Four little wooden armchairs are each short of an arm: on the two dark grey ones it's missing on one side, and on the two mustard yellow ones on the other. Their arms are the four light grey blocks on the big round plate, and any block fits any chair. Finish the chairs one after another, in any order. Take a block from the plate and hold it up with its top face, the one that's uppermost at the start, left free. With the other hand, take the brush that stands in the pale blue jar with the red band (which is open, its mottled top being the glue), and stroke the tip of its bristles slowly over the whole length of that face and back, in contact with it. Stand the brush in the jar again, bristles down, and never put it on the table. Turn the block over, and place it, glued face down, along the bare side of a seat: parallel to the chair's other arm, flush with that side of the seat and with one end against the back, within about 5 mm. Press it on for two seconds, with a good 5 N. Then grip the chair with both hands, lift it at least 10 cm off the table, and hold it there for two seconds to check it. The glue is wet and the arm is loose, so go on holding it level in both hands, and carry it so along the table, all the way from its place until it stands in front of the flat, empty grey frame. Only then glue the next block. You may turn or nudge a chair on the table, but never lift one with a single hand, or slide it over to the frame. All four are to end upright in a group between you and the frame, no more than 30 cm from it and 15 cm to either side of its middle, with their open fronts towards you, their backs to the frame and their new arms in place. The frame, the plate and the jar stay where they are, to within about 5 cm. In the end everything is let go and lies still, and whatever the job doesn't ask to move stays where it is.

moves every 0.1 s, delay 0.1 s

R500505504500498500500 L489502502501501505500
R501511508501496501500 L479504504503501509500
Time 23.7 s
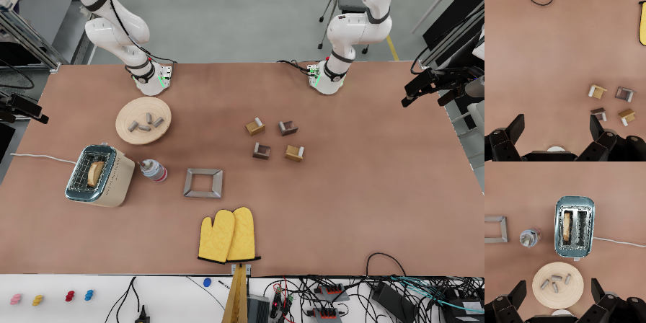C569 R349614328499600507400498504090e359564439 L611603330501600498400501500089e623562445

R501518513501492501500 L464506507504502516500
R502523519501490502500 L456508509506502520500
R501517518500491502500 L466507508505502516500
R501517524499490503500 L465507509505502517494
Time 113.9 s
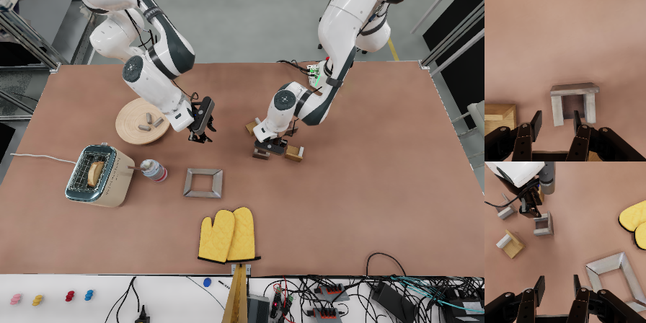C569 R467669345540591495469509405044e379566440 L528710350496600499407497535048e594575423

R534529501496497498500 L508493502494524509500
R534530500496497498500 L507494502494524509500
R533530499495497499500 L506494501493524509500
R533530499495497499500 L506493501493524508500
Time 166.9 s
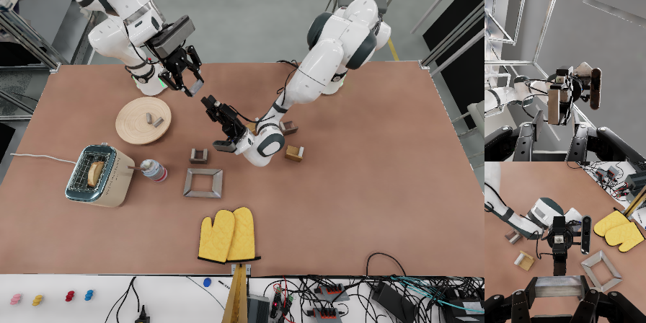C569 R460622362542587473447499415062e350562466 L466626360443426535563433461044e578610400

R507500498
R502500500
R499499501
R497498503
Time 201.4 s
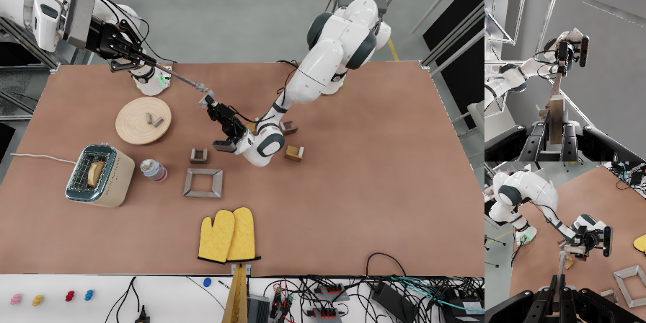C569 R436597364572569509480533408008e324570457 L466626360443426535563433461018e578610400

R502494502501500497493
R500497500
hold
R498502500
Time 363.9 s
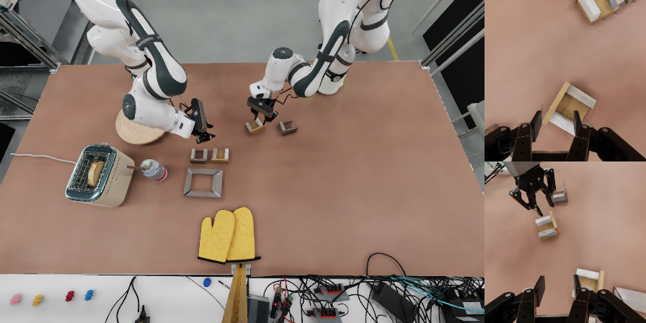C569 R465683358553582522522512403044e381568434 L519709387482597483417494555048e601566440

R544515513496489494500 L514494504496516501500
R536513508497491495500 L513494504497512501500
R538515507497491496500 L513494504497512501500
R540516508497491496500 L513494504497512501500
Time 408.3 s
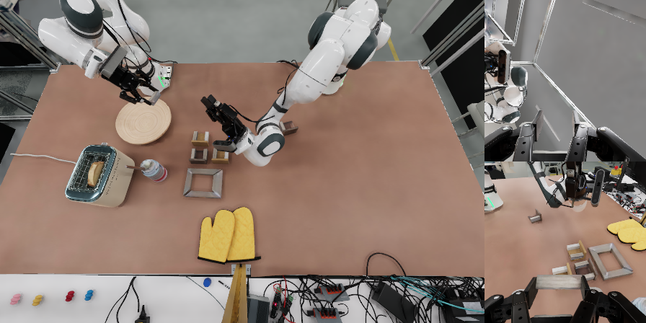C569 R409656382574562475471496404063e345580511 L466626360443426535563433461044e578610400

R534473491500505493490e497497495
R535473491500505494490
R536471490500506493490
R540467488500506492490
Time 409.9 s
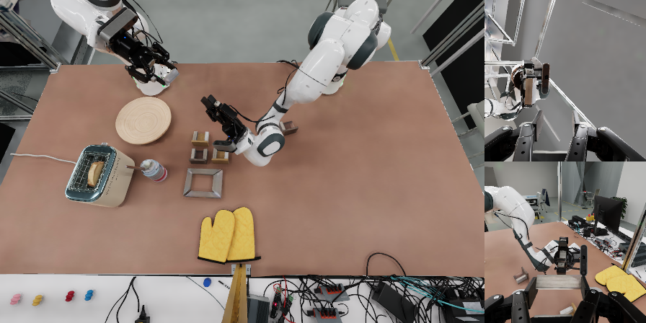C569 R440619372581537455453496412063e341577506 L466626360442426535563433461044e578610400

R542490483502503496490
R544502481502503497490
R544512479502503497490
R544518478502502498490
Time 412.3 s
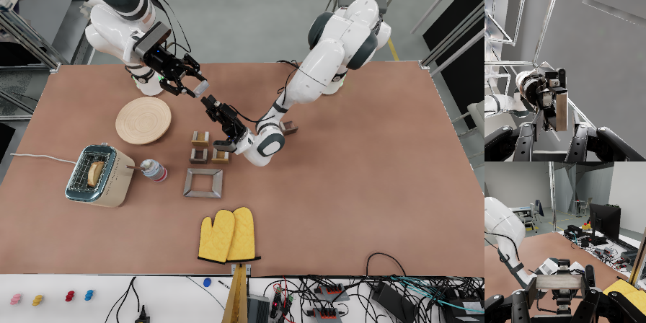C569 R464621361581531451448499414063e357564484 L466626360442426535563433461044e578610400

R498497502
R497496503
R497497503
R497497503
R497497503
R497497503
R498497504
R498498504
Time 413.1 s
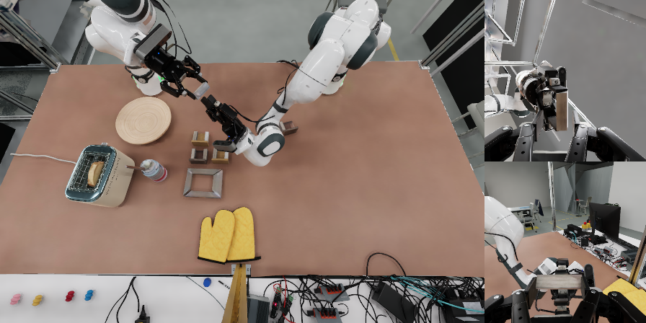C569 R464621360581531451448500415063e358564483 L466626360442426535563433461044e578610400

R498499504
R499501504
R499503504
R499503503
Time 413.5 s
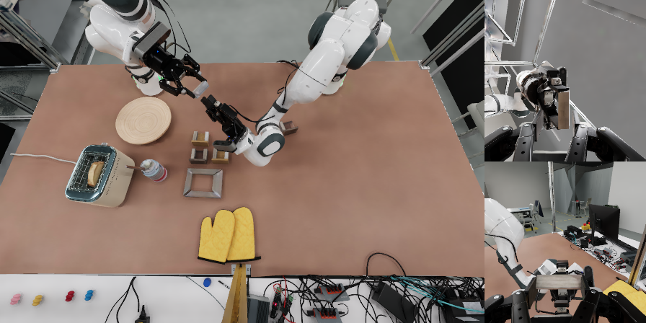C569 R464620360581531450448499415063e357564484 L466626360442426535563433461044e578610400

R500503503
R501501502
hold
hold
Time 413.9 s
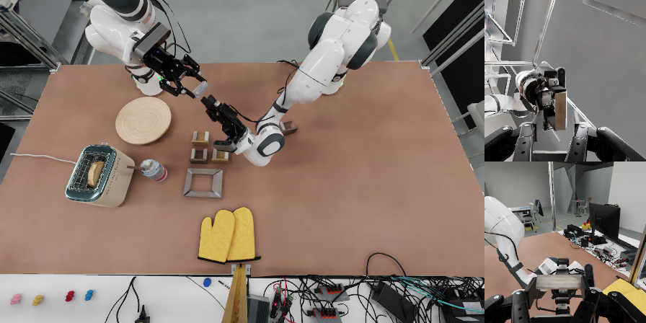C569 R464621361581531450448499415063e357564484 L466626360442426535563433461044e578610400

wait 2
R503504498
R506508496
R508512494
R507512494
R508514492
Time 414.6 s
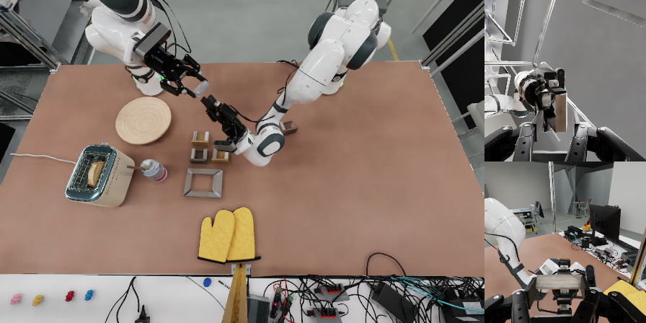C569 R464621361582530450448500414063e357564484 L466626360442426535563433461044e578610400

R509516491
R511517489
R511518488
R511518486
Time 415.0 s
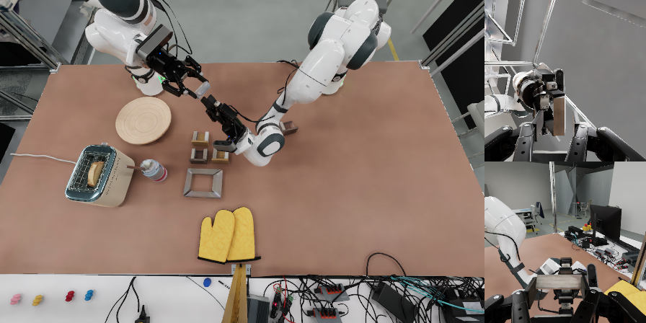C569 R465623362582529451448500414063e358564483 L466626360442426535563433461044e578610400

R510515486
R509512486
R509509486
R508506487
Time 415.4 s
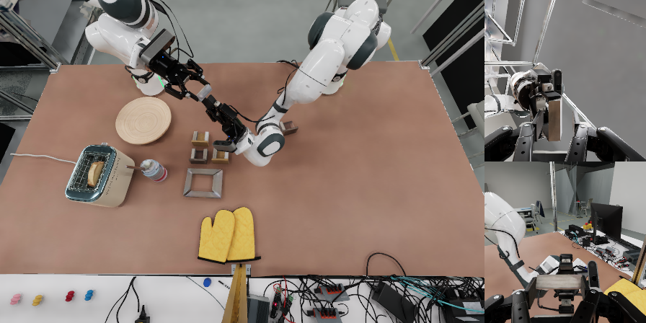C569 R466626361582530451449500414063e359564482 L466626360442426535563433461044e578610400

R508505487
R508505487
R508506488
R506506491
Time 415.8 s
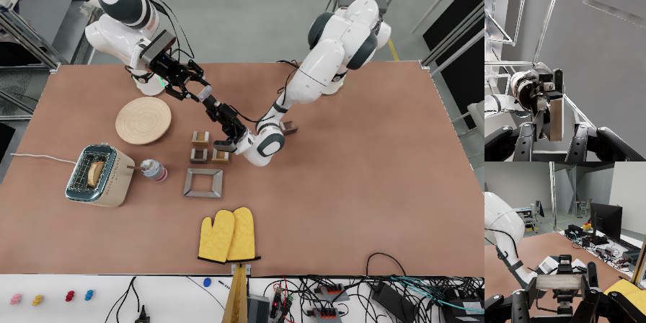C569 R466626360582530451448499414063e360563481 L466626360442426535563433461044e578610400

R504505494
R501502498
hold
R498498503
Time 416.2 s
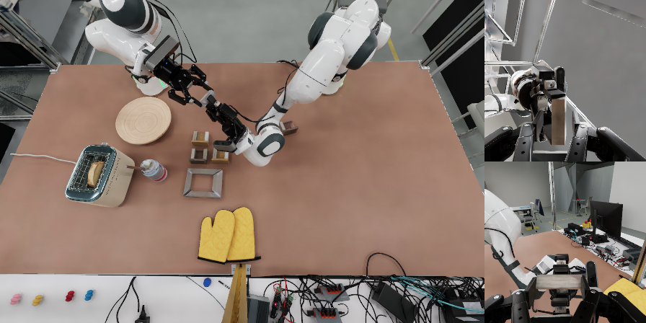C569 R468628357581531451448500414063e362563477 L466626360442426535563433461044e578610400

R497497503
R497498503
R497498503
R497498503
R497498503
R497498503
R497498503
R497499503
R498500503
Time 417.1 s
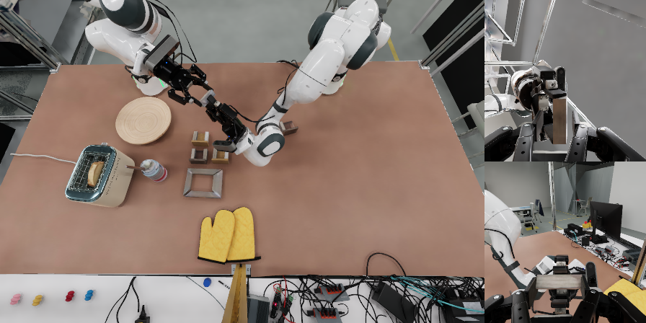C569 R468627357581531451448500414063e362563477 L466626360442426535563433461044e578610400

R498501503
R499502503
R500502502
R501501502
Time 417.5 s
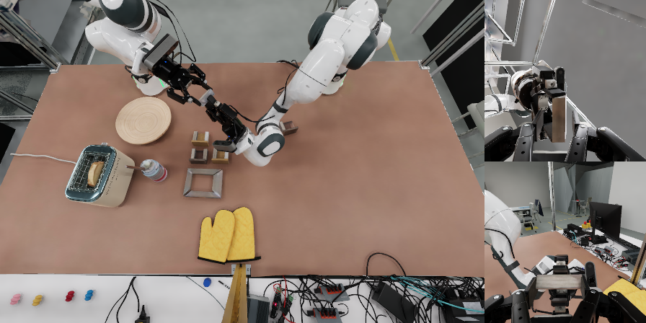C569 R467627358581531450448499415063e362563478 L466626360442426535563433461044e578610400

hold
L500500500500500500460
L500500500500500500460
L500500500500500500460
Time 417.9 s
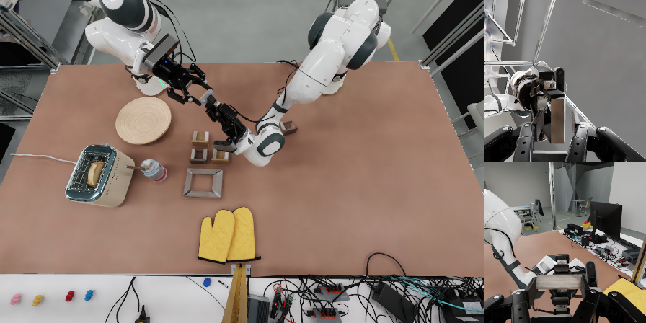C569 R468627358581531451448499414063e362563478 L466626360442426535563433461035e578610400

L500500500500500500472
L500500500500500500482
L500500500500500500482
L500500500500500500482
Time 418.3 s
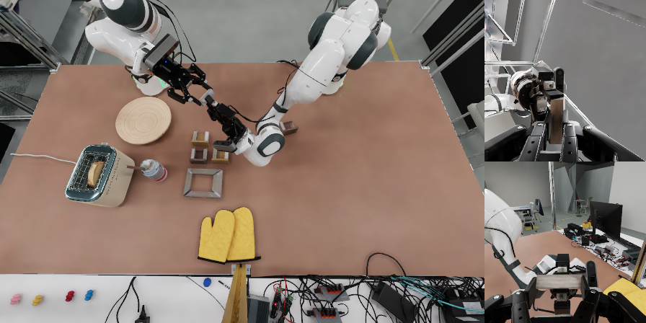C569 R468628358581531451448499414063e362563478 L466626360443426535563433461018e578610400

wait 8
R500499499500500500520
R500499499500500500520
R500499499500500500520
R500499499500500500513
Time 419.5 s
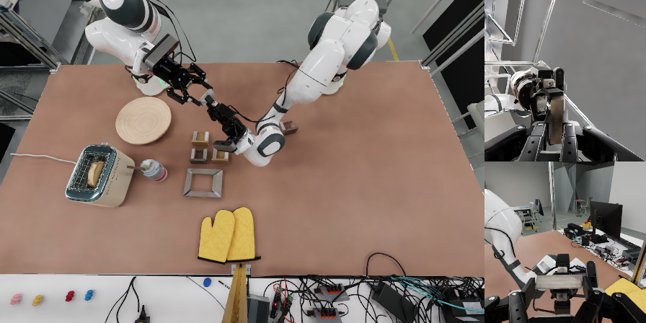C569 R468627358581531451448499414076e362563478 L466626360443426535563433461017e578610400

hold
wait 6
R489497506
R479493512
R465492516501499502500
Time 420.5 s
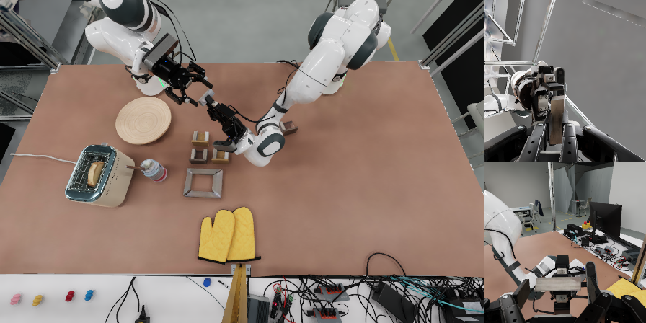C569 R467627358581531450448500415082e361563479 L466626360443426535563433461017e578610400

R455492521502499504500
R451493523503498505500
R452500514506498507495
R454508503508497510495
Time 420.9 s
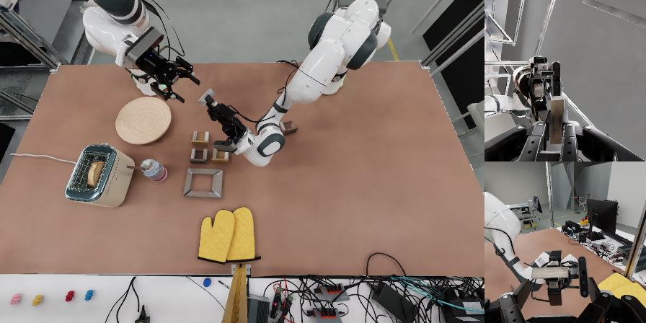C569 R456623359580535451447500415082e355565486 L466626360443426535563433461017e578610400

R458514494510497512495
R461520486512497513500
R462524480513497514500
R464524477513497514500
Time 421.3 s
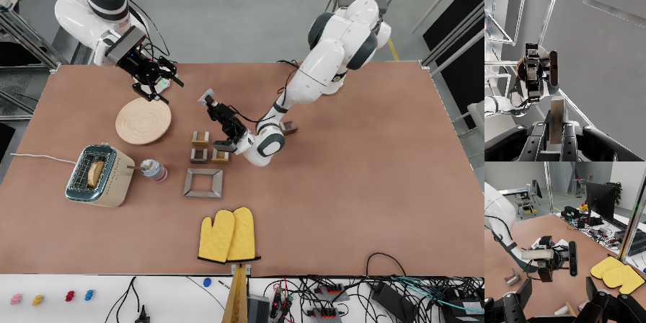C569 R443625357576547456449503414077e351567490 L466626360443426535563433461017e578610400

R465523472513498515493
R467523467514498515493
R470523465514498515493
R470525462515497515500
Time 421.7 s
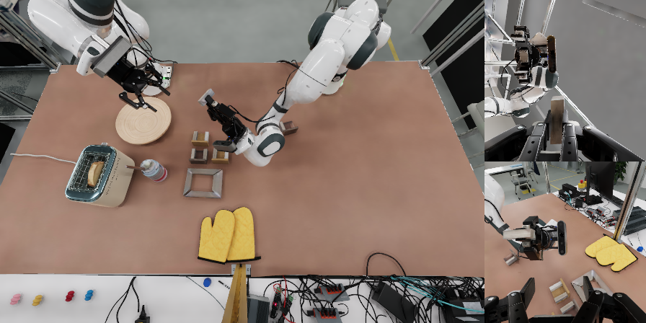C569 R431629352570562463449506414070e354566488 L466626360443426535563433461017e578610400

R468526461515497516500
R469525461515497515500
R468525461515497515492
R467525461515497515492
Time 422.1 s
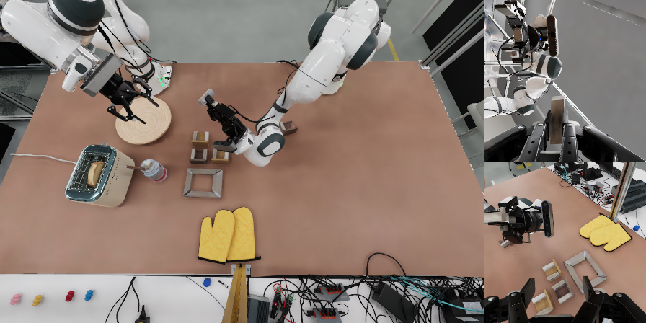C569 R421634344561575472449510414070e359563477 L466626360443426535563433461017e578610400

R467524463515497515493
R465524463515497515500
R464524462516497515500
R465524463515498515500
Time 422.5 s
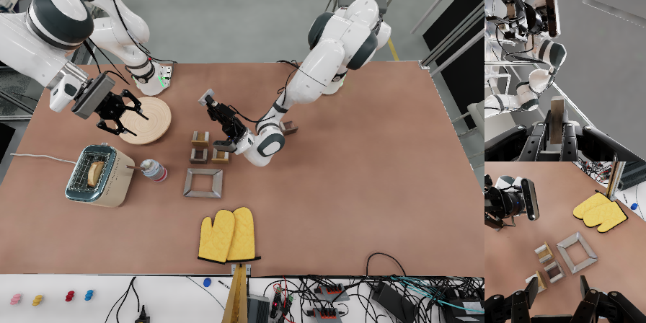C569 R411638336550585483449513415063e362561464 L466626360443426535563433461017e578610400

R464524462516498515492
R463525462516498516492
R464524463516497515493
R463525462516497515500
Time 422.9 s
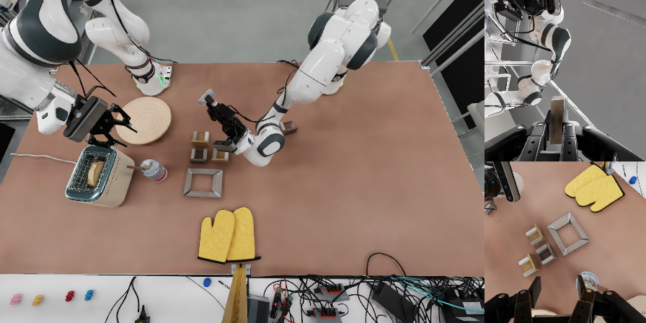C569 R400643328538592495448517417055e363562449 L466626360443426535563433461017e578610400

R462525462516497516500
R462525463515498516500
R466531467514498514493
R471535472512498512493
